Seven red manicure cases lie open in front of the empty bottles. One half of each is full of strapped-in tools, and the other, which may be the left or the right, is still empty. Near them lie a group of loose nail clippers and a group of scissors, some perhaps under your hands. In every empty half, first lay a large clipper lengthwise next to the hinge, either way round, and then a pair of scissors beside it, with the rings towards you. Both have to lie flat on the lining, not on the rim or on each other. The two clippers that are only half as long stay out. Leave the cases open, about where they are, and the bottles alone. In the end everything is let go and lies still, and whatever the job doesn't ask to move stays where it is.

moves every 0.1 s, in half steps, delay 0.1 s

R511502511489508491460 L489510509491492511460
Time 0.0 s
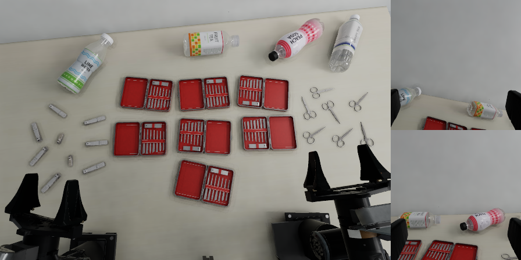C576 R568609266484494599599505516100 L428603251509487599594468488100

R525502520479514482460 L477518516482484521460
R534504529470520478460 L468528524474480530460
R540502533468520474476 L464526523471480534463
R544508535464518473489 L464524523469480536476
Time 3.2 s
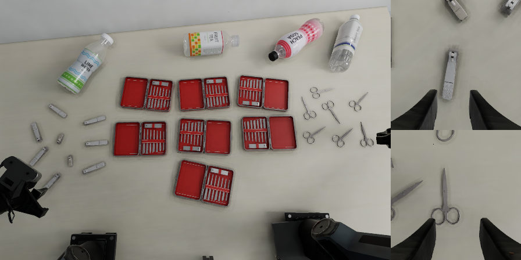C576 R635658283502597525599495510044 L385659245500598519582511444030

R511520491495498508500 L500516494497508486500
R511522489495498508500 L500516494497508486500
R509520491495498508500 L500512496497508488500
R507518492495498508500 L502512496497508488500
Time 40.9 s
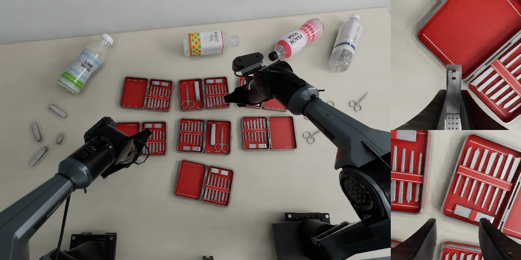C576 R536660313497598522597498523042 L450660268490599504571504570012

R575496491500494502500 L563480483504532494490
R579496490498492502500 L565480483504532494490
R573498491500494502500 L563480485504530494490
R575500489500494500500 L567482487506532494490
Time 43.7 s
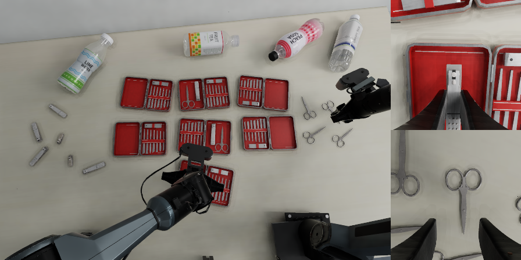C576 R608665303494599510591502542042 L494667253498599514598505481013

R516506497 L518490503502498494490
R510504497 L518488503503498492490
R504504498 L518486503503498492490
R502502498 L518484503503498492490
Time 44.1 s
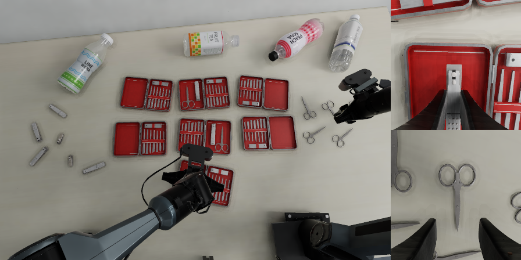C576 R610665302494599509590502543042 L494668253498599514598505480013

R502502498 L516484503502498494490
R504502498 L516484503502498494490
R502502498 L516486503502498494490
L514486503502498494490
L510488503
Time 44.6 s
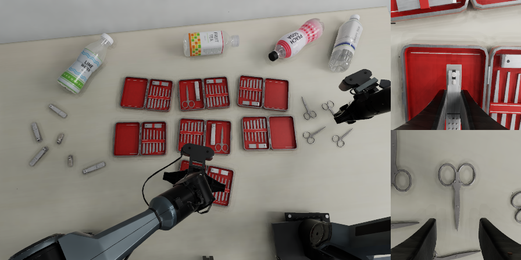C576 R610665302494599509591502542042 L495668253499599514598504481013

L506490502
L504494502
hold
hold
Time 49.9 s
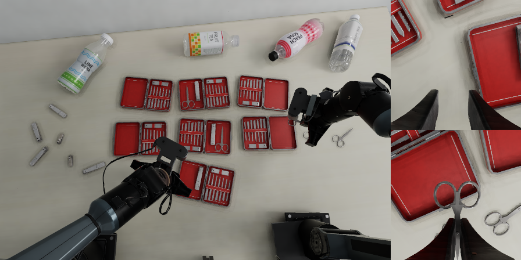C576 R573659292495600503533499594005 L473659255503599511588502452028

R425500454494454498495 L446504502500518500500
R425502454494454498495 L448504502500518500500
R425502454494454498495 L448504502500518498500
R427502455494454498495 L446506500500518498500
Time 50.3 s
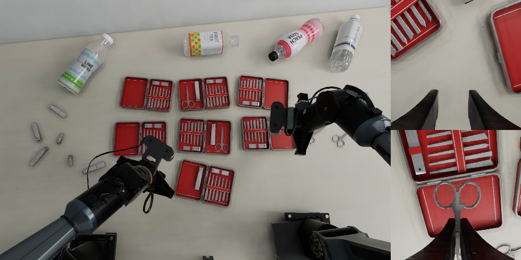C576 R559658286495600500508500600005 L464658255504599510583502444028

R427504455494454500495 L446508500500518500500
R427504455494454500495 L446508500500518500500
R427506453494454500495 L448508502500518500500
R427506453496454500495 L448508502500518498500
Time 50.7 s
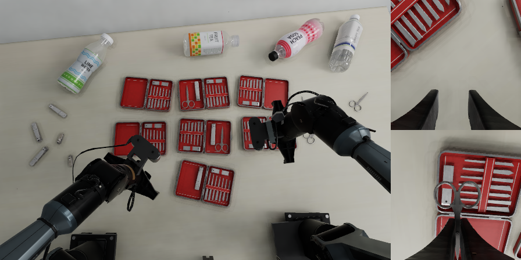C576 R548657281496600498485501599005 L456658256505599508578501438028

R427506455496454500495 L448508500500518498500
R429506455494456500495 L446508500500518500500
R427508457494456500495 L446510500500518500500
R425508460494456500495 L446510500500518500500
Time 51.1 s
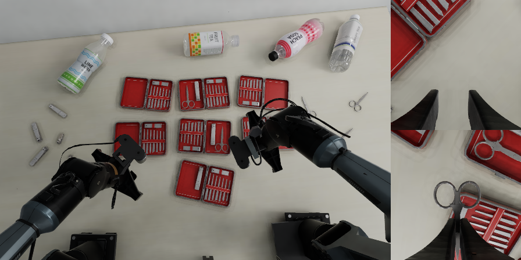C576 R534657273497600497458502591005 L446658257507599507571500430028

R425510460494454500495 L446512498500518500500
R425512460494454500495 L446512498500518500500
R425512458494456500495 L446512498500518500500
R423514458494456502495 L446512498500518500500
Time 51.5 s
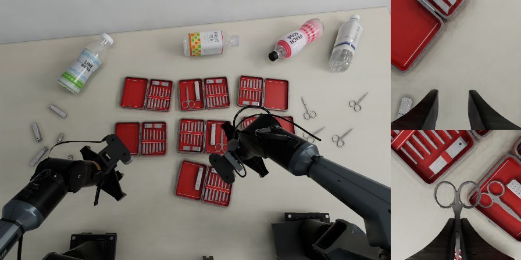C576 R522658268498600495436502576005 L437659257509599507564499423028

R423514458492456501495 L448514498498518500500
R425514458492454501495 L448514496498518500500
R425516458492454499495 L448518494496518500500
R425518458494454500495 L448520492496518500500
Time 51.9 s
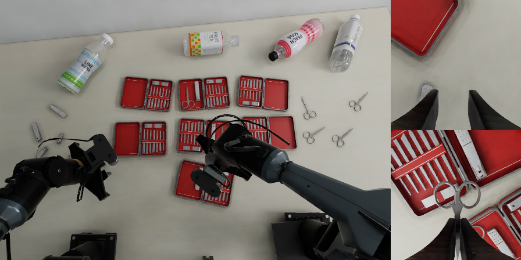C576 R509659262498600493418503558005 L428659258510599507556501417028

R425520456494452502495 L448522494496518500500
R431520459494454502495 L450520496496518498500
R454518469494468500495 L466518498496512498500
R462518473494472500495 L472516500498512498500
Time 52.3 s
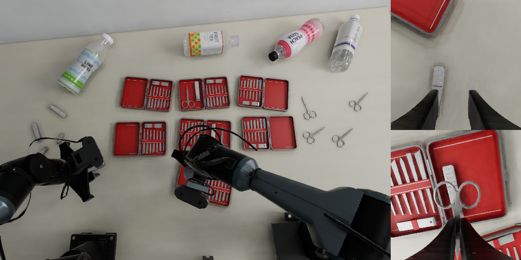C576 R497660257499600492407502536005 L420661258511599506548500413028

R466518477494474500495 L476514500498510500500
R466520477494474500495 L476516500498510500500
R472518478494478500495 L478514502498508500500
R483516483494486500495 L484512501
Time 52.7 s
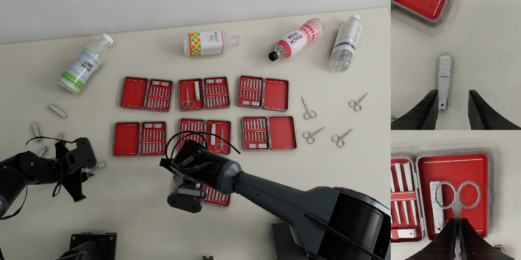C576 R491662254499600491403501523005 L417662258512599505544499410028

R493518487496492498495 L486512501498504500500
R499522490 L486514501498504498500
R499524492 L484516501498506498500
R497526492 L484516501498506498500
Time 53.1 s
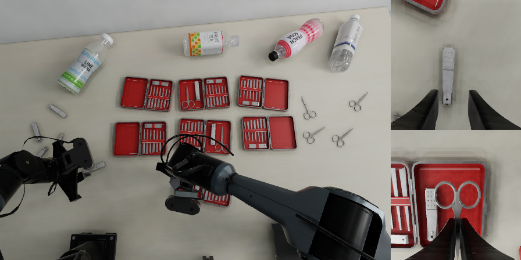C576 R490663253500599490402502520005 L414663258512599504541499409028

R496526494 L484514501498506500500
R496526494 L484514503
R498522496 L488512501
R500518494 L494512502
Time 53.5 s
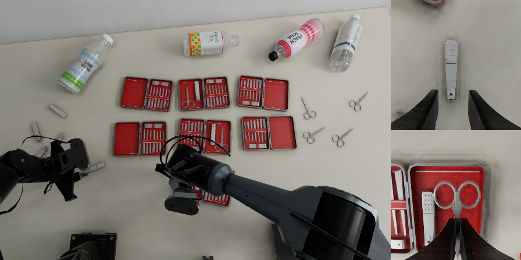C576 R489665253500599490402502519005 L412664258513599504539499408028

R502516494 L498510500
R502514494 L498510500
R502514494 L498508500
R502514494 L498508500
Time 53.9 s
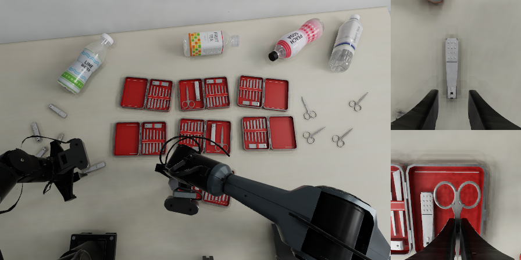C576 R489666253500599490402502519005 L412664258513599503539498408028

R502512494 L498508500
R502508496 L498504500
R502504498
hold
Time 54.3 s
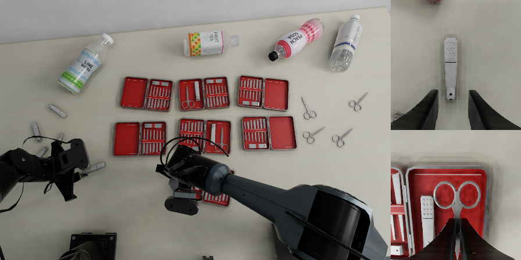C576 R489667252500599489402503520005 L412665258513599503539497408028

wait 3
R498510500500502500495 L506508502
R496520502 L512514507
R498526500 L515520509
R500526500 L519522509
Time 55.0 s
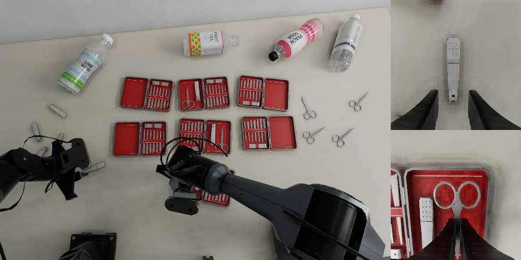C576 R489670252501599489402503520005 L412667259512599503538498407028

R500518500 L522522508500496498500
R498512500 L524524506500494498500
R498508500 L522526502
R500504500 L518530497
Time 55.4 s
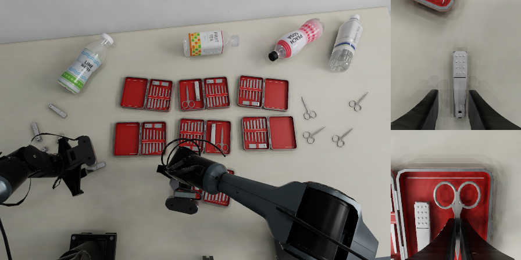C576 R489672252500599489402503520005 L414670262512599504539499408028

R500504500 L512524495
L511518493
L509512491
L509510491
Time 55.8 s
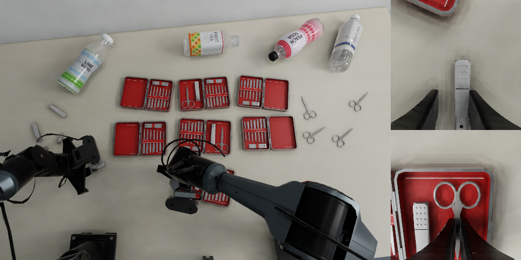C576 R489672252500599489402503520005 L415673262512599505540499408028

L509508491
L509506491
L509506491
L509506491
R500500500500502500514 L509506491496500498481
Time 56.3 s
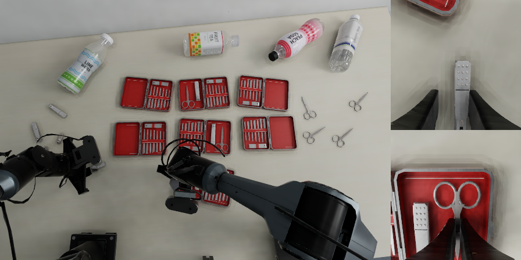C576 R489673252500599489402503520005 L415673262512599505540499408028

R500500500500502500512 L509506491496500498481
R500500500500502500508 L509506489496500498491
L507506486
L507506488
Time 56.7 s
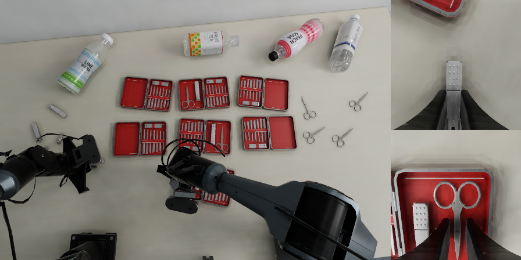C576 R489673252500599489402503520016 L415673263512599506541501409013

L507506488
R500472500 L507490488496500498505
R500444500 L507474488
R500446500 L507476486
R498458502 L505480492
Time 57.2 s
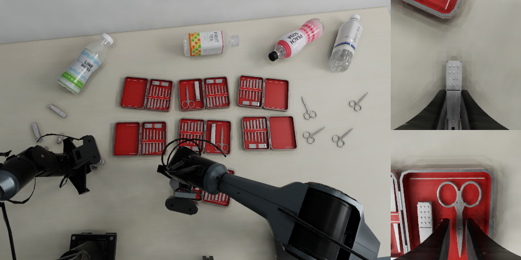C576 R489668252501599488402503521016 L416672262513599504541498409013

R498478502 L500486498
R498486502 L498488500
R498486502 L498488500
R498486502 L498490500
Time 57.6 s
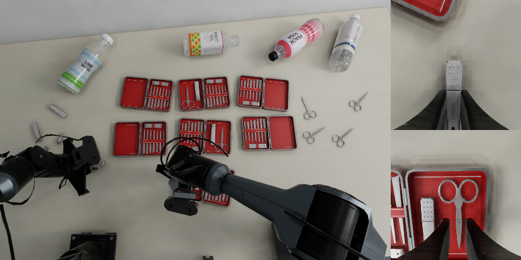C576 R489667252501599488402503521016 L416671261514599504541498409013

R498488504 L498492502
R498492504 L498494502
R498496502 L498496502
L500498504
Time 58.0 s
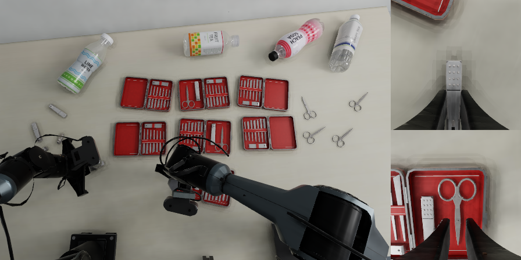C576 R489666252500599488402503521016 L416670261513599504540498409013

L500498504
L498498504
L498500504
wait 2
R500500500498540496500 L502492504500494502490
R500500500497580492500 L504484504498486502490
R500500500497610490527 L506480506498482502490
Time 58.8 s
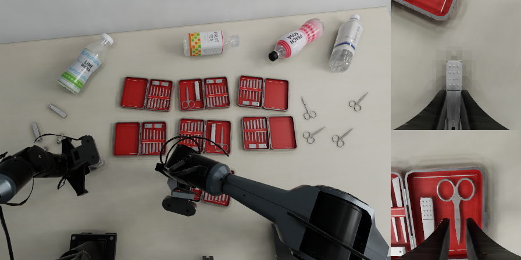C576 R489666252500599488407504537016 L416669262512599504543498410013

R500502502497622488527 L508480507498480500490
R500502500497626488515 L512480507498478500490
R500502500497626488500 L513482509498478500490
R500502498495626488500 L515484511500478502490
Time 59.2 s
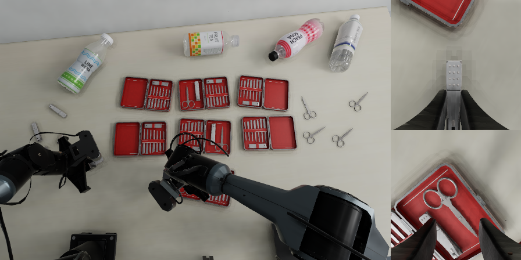C576 R489666252499599489451509587042 L417666263511599504553498415013

R500502498495626488500 L515484511500478502490
R500502498495628488500 L515486513500478500490
R500502498495628488500 L515486513500478500490
R516492505499604490500 L517488515500478500490
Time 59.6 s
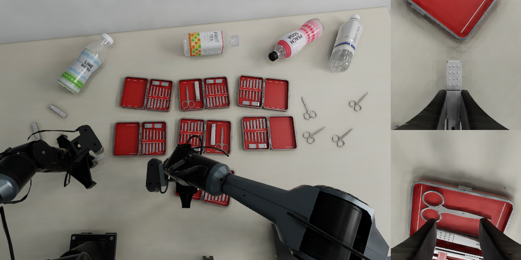C576 R489666252498599489510511599042 L419664265510599505562498421013

R533480510503578488500 L517488515498478502490
R553478516505558488500 L517490515498478502490
R569482521505552486500 L517490515500478500490
R578490526507550486500 L519494515500478500490
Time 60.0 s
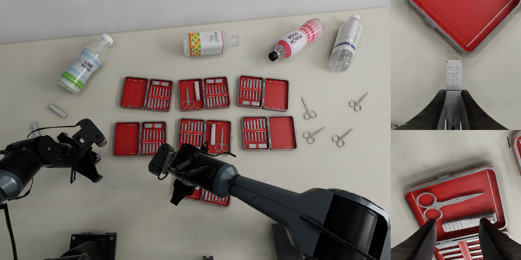C576 R495661254499600492555507583042 L422662268508599506572498430013

R582494528507550486500 L519494515500478500490
R582496528509550487500 L519496517500478500490
R582498530509550489500 L519498515498478500490
R582500528511548489500 L519500515498478500490
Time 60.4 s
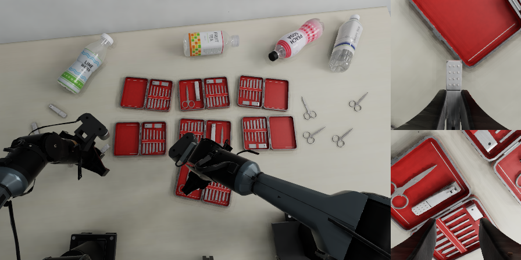C576 R507659258504600496576500565042 L425660270507599508579499439013

R582502530511548491500 L519502515498480500490
R582502530513548491500 L519502515498480500490
R582502530513550491500 L519504515498478502490
R582504532515550493500 L519504515498478502490
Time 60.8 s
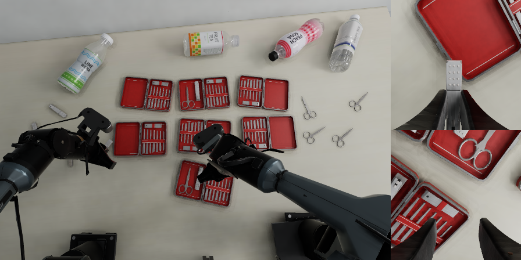C576 R521658262510599499590491543042 L429659273506599509586499449013

R582506532515548493500 L521504516498478500490
R582506532516548495500 L519506515498478500490
R580506530516548495500 L519506515498478500490
R580508530516548495500 L519506515498478500490
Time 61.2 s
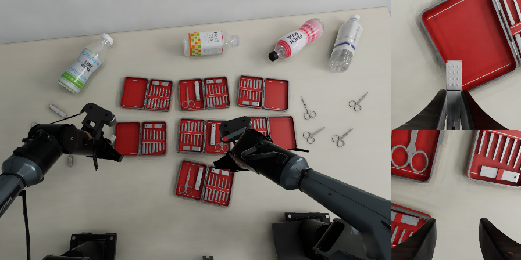C576 R534658266514599504598485516042 L432659276505599509592500460013

R580508530516548495500 L519506517498478500490
R582510530516546495500 L519506517498478500490
R582510530516546495500 L519508517498478500490
R582510528518546497500 L519508515500478500490
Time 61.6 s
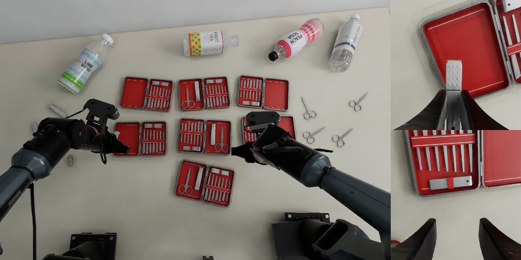C576 R546659271519598508598482488042 L435659279503599510596500471013

R580512528518546497500 L519510515500480500490
R580512528520546497500 L519510515500480500490
R580512528520546497500 L519510517500478500490
R580514528520546499500 L519510517500478500490
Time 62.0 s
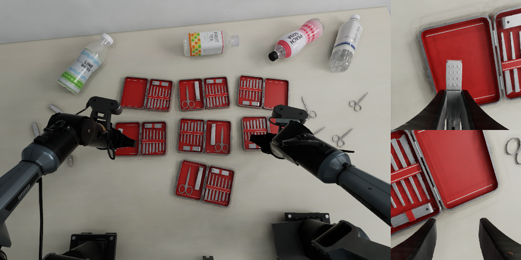C576 R558659275523596512592483464042 L437660280502599510598500481013

R578514526520544499500 L519510517500478500490
R578516526520544499500 L519512515500478500490
R576516526520544499500 L517514515500480500490
R553514516514530501500 L511512511500486500490
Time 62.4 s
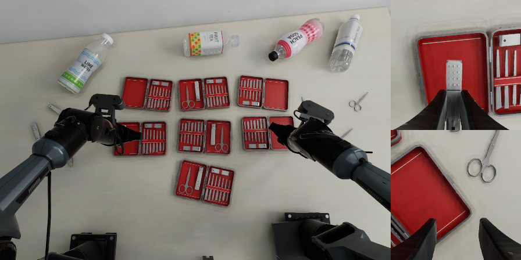C576 R572661280528594518577489438042 L441661283501599511600500494013

R545516513514526501500 L509512511500488500490
R543518509512524501500 L509512509500488502490
R543520511512524501500 L509512509500488502490
R532518504506518500500 L508510507500490500490
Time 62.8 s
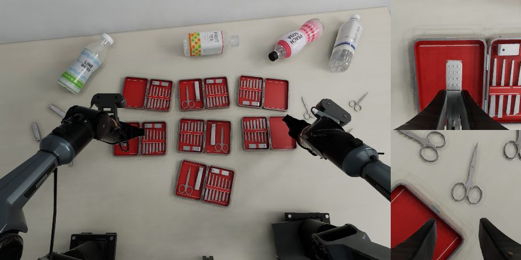C576 R579661283531593521567495426042 L442662284499599510600501501013

R526520502504514500500 L506514504
R524520502504514500500 L506518504
R524520500504512500500 L506520504
R522518500504512500500 L508518507
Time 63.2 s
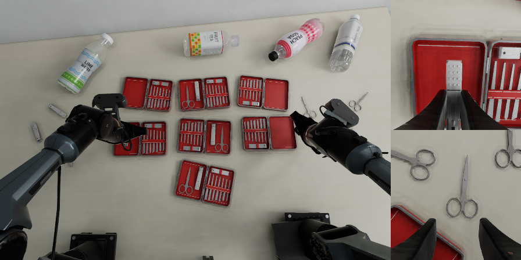C576 R583662285533592523560498420042 L442663284499600509600501504013

R520518499502510500500 L508518507
R518520499502510500500 L508518507
R518520499502510502500 L506520506
R514518495502508502500 L504516504
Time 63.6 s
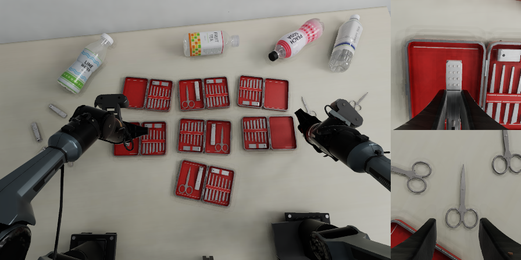C576 R585663286534591524556502417042 L443665285499600510600501504013

R509516493 L504514502
R505514492 L504512502
R503512492 L502510502
R503512492 L502510500
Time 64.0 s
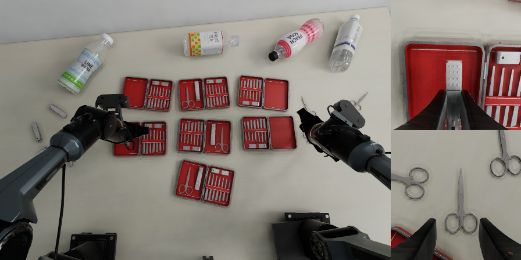C576 R586664286534591525554503416042 L443665285499600510600501504013

R503512492 L502510500
R502512494 L502508500
R500508496 L500508498
R500504498 L500504498
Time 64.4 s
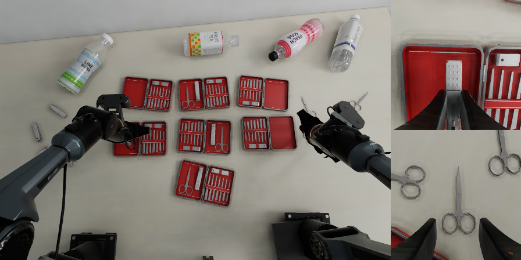C576 R586665286533591524554502416042 L444666285499599511600500504013

hold
hold
hold
R521518512500500500482 L506510500500502500490
R540536525498500500482 L514520503
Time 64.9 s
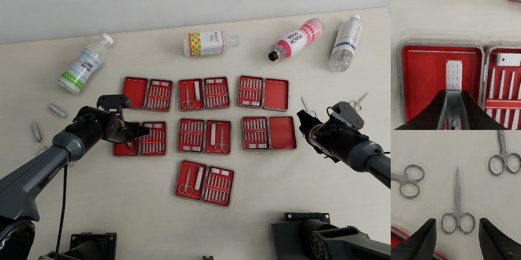C576 R587666286534591523554502416035 L444667285499599511600500504013

R542536527500500500490 L516520503
R528528526 L512520503
R516520523 L504520502
R507514519 L502516502
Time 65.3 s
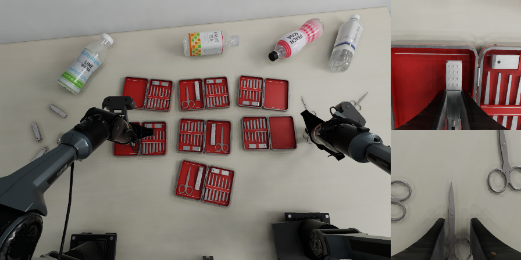C576 R593673288533592522554500416025 L446670286499599510600501503013

R503510514 L500510500
R499504512 L500504500
R499506508
R500508506 L500502500
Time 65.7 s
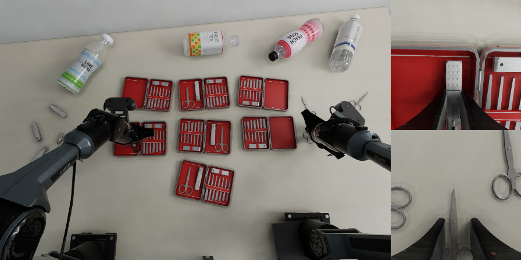C576 R593673289534591523554501416025 L446672286499599510600501503013

R498508506
R498508504
R498508502
R498508502498500500481 L500500500500502500514
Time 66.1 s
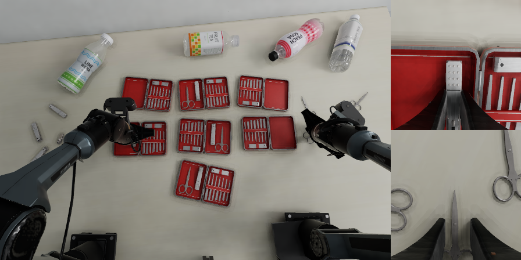C576 R594673289534591524554502416025 L446672286499599511600501503013

R498508502498500500481 L500500500500502500506
R498504502498500500492
R496504500
R496504500
